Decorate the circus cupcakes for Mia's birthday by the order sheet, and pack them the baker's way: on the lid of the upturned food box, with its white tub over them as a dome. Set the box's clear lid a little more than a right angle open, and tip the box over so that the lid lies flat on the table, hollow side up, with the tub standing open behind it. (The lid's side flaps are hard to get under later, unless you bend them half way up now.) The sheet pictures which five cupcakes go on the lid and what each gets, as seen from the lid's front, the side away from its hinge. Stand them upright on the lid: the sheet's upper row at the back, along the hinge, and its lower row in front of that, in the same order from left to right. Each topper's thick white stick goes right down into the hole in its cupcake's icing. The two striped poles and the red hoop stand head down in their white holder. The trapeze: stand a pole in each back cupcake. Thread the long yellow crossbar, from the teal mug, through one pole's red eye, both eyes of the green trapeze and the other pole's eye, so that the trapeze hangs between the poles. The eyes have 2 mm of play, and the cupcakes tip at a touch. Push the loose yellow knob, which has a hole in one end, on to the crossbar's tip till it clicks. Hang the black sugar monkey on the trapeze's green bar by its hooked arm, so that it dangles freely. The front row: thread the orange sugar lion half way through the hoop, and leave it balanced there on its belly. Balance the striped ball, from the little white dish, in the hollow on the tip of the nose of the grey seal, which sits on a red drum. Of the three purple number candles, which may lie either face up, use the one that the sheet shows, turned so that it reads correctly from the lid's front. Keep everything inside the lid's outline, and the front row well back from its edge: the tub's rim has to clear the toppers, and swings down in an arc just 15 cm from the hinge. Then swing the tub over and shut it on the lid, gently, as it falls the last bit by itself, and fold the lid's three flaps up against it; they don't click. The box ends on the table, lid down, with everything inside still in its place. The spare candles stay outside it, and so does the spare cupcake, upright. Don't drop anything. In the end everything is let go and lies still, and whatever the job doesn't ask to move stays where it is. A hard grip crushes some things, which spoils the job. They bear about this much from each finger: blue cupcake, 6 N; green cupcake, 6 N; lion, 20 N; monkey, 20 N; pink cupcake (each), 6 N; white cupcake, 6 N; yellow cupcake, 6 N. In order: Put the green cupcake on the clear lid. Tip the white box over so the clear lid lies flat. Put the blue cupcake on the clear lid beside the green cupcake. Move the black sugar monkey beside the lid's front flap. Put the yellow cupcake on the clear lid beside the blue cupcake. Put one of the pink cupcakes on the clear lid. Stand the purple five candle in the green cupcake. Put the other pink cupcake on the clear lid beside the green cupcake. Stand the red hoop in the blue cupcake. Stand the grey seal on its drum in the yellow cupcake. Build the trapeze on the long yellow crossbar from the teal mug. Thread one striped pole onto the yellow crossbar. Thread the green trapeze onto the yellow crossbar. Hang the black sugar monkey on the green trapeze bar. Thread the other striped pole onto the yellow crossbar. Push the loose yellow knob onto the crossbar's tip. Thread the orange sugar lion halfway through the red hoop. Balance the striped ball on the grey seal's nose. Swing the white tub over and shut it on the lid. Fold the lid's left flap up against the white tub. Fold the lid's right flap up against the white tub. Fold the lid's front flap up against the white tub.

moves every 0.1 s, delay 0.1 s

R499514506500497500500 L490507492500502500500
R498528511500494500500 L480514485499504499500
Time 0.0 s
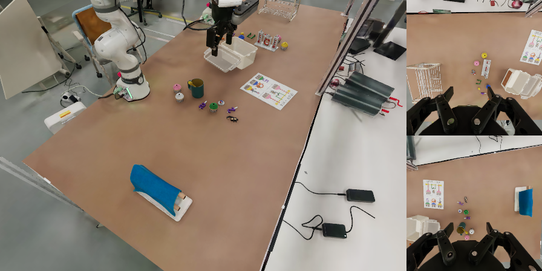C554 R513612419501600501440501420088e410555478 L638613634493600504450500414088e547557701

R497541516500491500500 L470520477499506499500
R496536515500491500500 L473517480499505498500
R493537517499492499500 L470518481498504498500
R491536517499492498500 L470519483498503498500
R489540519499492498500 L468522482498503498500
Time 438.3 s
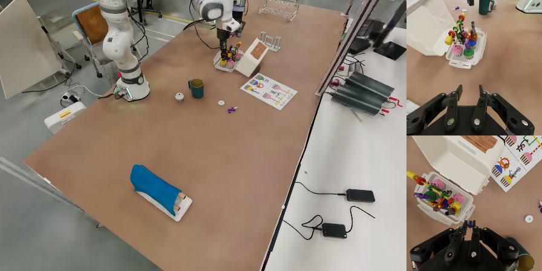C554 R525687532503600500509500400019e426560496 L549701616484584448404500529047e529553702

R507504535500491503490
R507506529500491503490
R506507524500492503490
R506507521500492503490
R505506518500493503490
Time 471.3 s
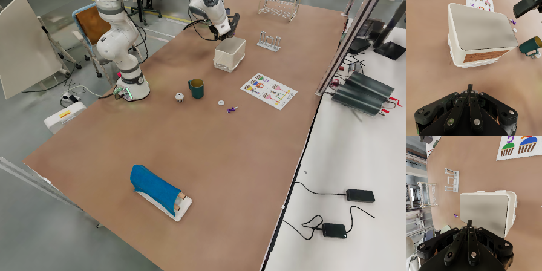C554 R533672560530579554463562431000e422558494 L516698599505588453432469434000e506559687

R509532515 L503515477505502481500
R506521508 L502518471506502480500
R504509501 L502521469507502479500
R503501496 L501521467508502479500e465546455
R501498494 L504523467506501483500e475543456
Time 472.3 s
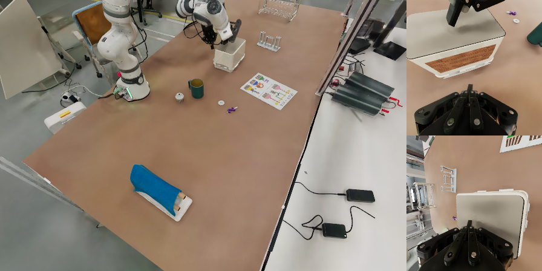C554 R536681566531578555461562432000e433564492 L510705582527588460423495436000e488576669

R496500496 L510512488503500494500
R495500497 L509513489503501494500
R496500499 L510513489503501494500
R497500500 L510513491503502494500
L511512494503502494500
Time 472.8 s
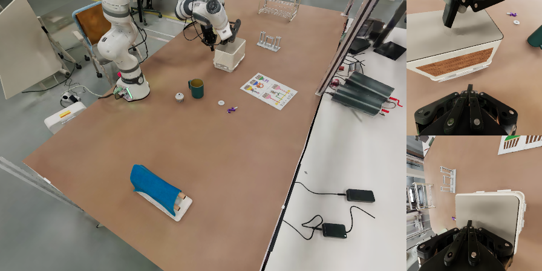C554 R536681564531579553462562431000e432563492 L510706578528587460424495435000e488579666

L511511497503502494500
L511510499503502494500
L510509499503502494500
L510509499503502494500
L509508499502502495500
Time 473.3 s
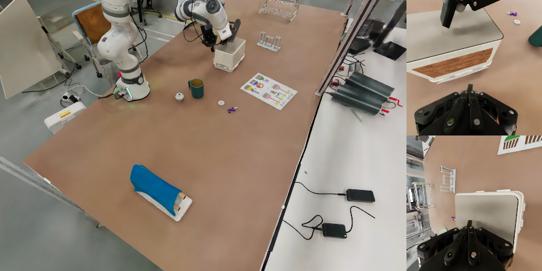C554 R535681564531579553462561431000e432563492 L511707577529587461424497435000e488580664

L508506498502501497500
L506503499
L503499498
L500497499
L498497500
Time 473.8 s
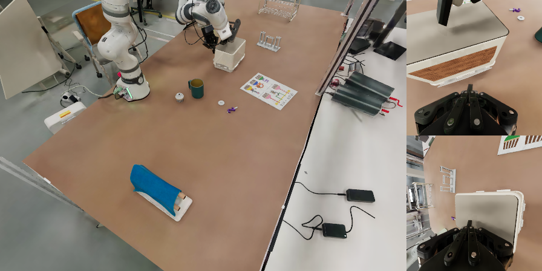C554 R535681564531579553462561431000e432563492 L513709577533587462423501436000e487583662

L497498502
L498499502
L498499503
L498499503
L498499503
L498499503
L498499503
R502504500 L500499501
R502508500 L503499500
R503512499 L505500499
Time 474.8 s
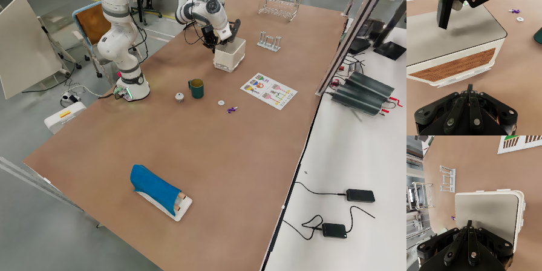C554 R535681564530579553461561431000e432563492 L513709576532587462423501436000e487583662

R503514499 L508500498
R504511498 L509501497
R506507498 L509501496
R506505498 L508501494
R506505497 L507501493
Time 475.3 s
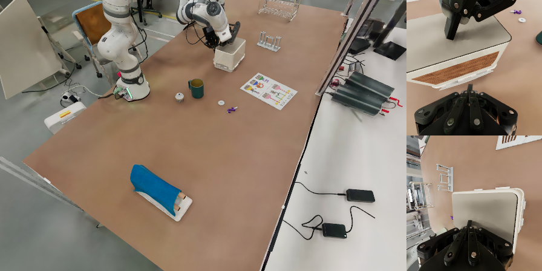C554 R534684565529579554460561432000e434564492 L516709576533587463423501436000e489583662

R505505497 L507501492
R505505497 L507501490
R505505498 L505501491
R503505498 L505501490
R501505499 L506501490
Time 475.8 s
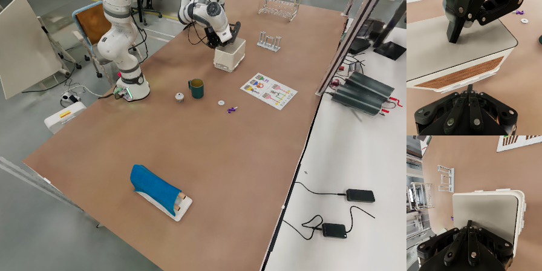C554 R536684564530579554461562432000e434564492 L519708575533587463424502435000e490583661

R500505499 L504502491
R499505499 L505502490
R499505499 L506502489
R499505499 L505502490
R499505499 L503503491
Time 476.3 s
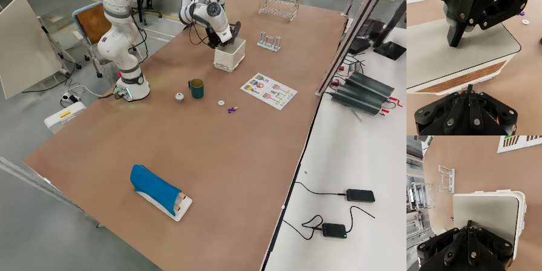C554 R536684564531579554462562431000e435564492 L521708574533587463424501435000e492583660

R499505499 L501503492
R499505499 L499503493
R499505499 L499503493
R499505499 L499503493
R499505499 L500503494
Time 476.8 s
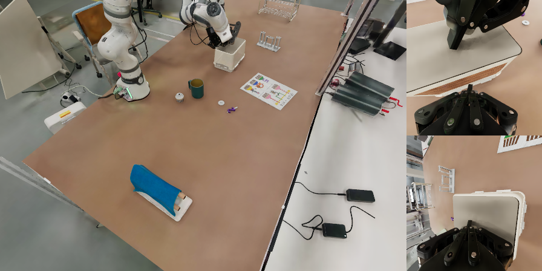C554 R536684564531579554462562432000e435564492 L521708573532587463424501436000e493583659

R499505499 L501503495
R499505499 L501504497
R498505499 L501503498
R498505499 L502503498
R498505499 L502502499
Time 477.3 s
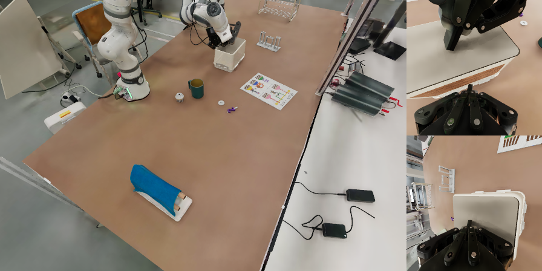C554 R536684564531579554462562432000e435564492 L521708572531587462423500436000e493583659

R498505499 L502502499
R498505499 L502501499
R498505499 L502501500
R498505499 L502500500
R498505499 L503500500
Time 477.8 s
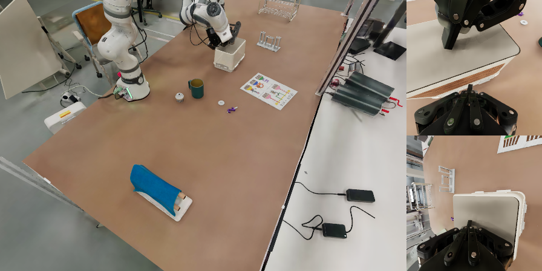C554 R536684564531578554462562431000e435564492 L521709572531587462423500436000e493583659

R498505499 L503499500
R498505499 L503499500
R498505499 L502499500
R498505499 L498499503
R498505499 L493499506
R498491499 L485498510500500499540
R498478499 L478497514500500499540
R496464494 L472495519500499499536
R493450489 L469493523500499500526
R489444486 L470492525500498500517
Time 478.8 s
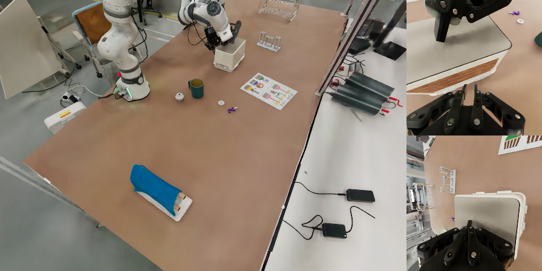C554 R537681564532578554462563432000e433563492 L517709573531587461422501438028e490583660

R482444477 L478492522500498500508
R474449470498500502500 L486492518
R468455465497501503500 L493492515500497501500
R464465459498502503500 L497492513500497501500
R461473455498502503500 L497492512500497501500
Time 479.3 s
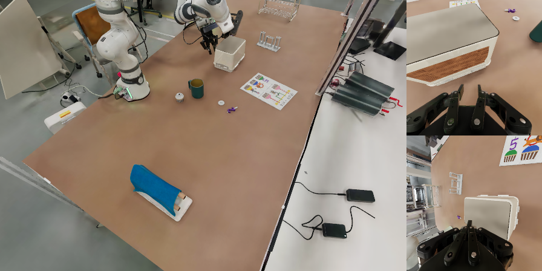C554 R536666557532577555464564432000e419557494 L511709575532586461421501438040e486583663

R459480454498501503500 L495493513500497501500
R460491454498500502540 L493493512
R461500455498500501540 L493495509
R462506457499499501537 L496496505
R464515462499499501528 L499498502
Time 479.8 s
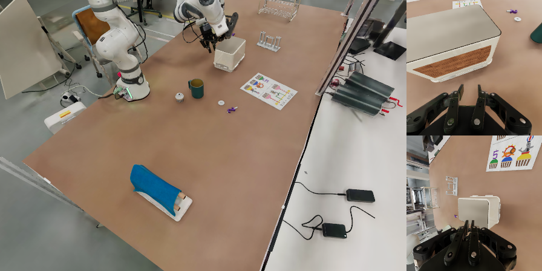C554 R527663541532578554461562432017e406554497 L510707578532587462423501436040e486582664

R467520465500499501518 L502500500
R469523469500499501508 L503501499
R472527474 L501502498
R476530477 L500502498
R480533480 L499502498
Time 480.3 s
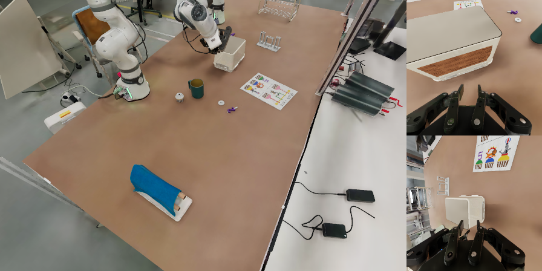C554 R519674528531579553461561431040e404553496 L510706579532587462423501436040e486581665

R485537483 L499502498
R489541484 L499502498
R491540487 L499502498
R494529491 L499502498
R497524493 L499502498
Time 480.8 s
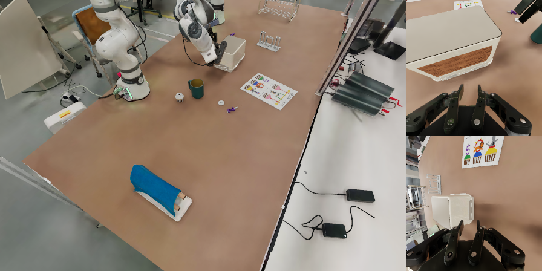C554 R513690522530579553461561431040e412555492 L510706579532587462423501436040e486581665

R499519495 L499502498
R501515496 L499502498
R503512497 L499502498
R505509497 L499502498
R506506497 L499502498
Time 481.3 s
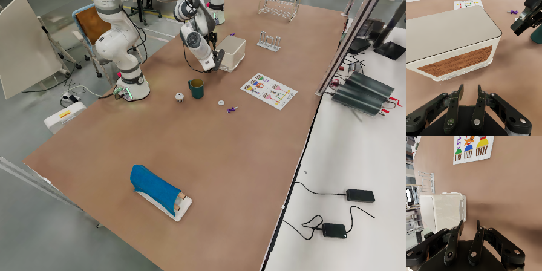C554 R511699521529579553461561431040e420557488 L510706579532587462423501436040e486581665

R506504497 L499501498
R506503497
R506503498
R506503498
R506500498
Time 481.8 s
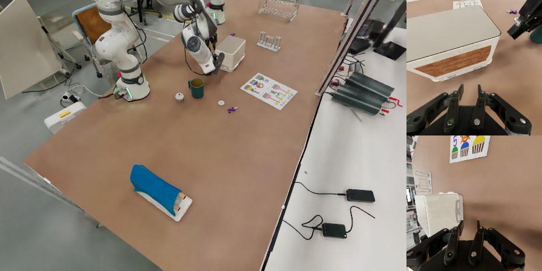C554 R511703520529579553461561431040e424559486 L510707578532587462423501436040e486581665

R506497498
R506494498
R506493498
R506492499
R505493499
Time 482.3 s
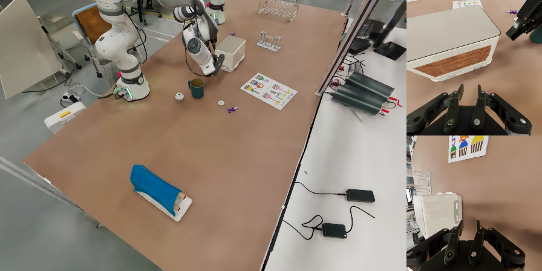C554 R511705520529579554461561431040e425559485 L510707578532587462423500436040e486581665

R502494499
R500495499
R499496500
R498496500
R498497501
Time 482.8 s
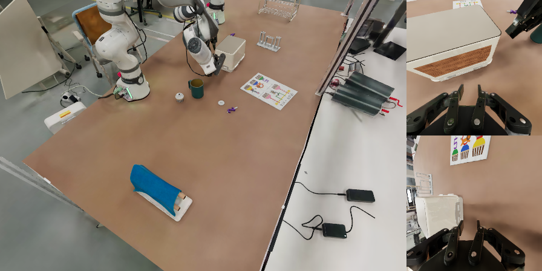C554 R513704519530579553461561431040e425559485 L510707578532587462423501436040e486581664

R497498501
R496499501
R496500502
R496500502
R497500502
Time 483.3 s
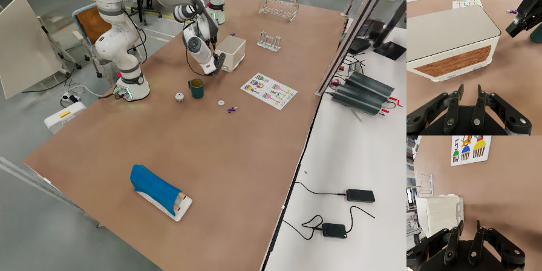C554 R513703519531579553461561431040e425559486 L510707578532587462423501436040e486581664

R498500501
hold
hold
hold
hold
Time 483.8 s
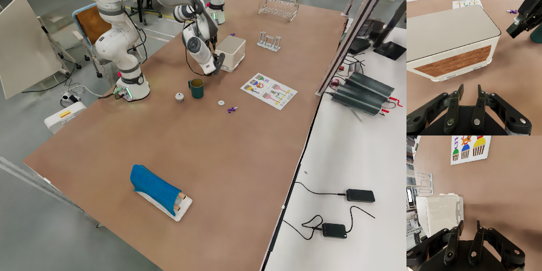C554 R512703519530579554461562431040e424559486 L510707578532587462423501436040e486581664

hold
hold
hold
hold
hold
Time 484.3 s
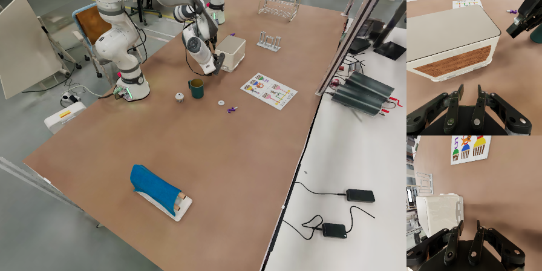C554 R512703519530579554461562431040e424559486 L510707578532587462423501436040e486581664

hold
hold
hold
hold
hold
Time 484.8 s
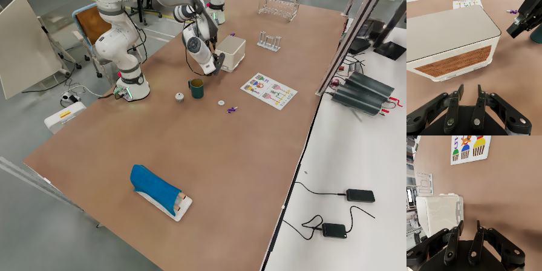C554 R512703519530579554461562431040e424559486 L510707578532587462423501436040e486581664

done
